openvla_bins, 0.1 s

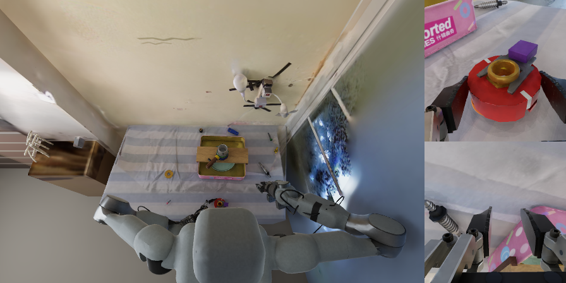R 280 253 1233, -23 0 97, -94 25 -22, 33. L 44 373 1224, 79 -32 52, 55 75 -37, 68. Camera 1293, -1 -43 -90

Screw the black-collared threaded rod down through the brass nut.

144 121 133 149 122 122 82 128 128 128 128 128 128 134
